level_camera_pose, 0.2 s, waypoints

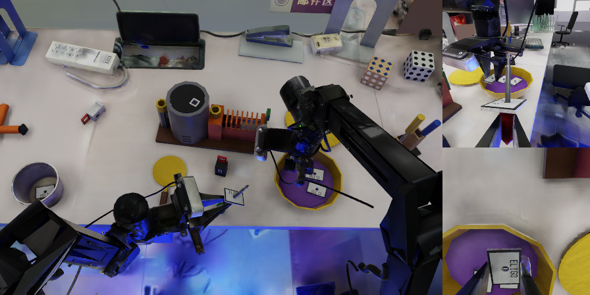R 175 771 376, -3 100 1, 15 -1 99, 29. L 16 720 263, 95 5 31, 31 1 -95, 14. Camera 840, 1 88 47, 100 -1 0
R544693344497600501515499599029 L504680316595505531531501405014

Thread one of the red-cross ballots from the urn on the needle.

R526668326462591485522525594023 L504680316595505531531501405000
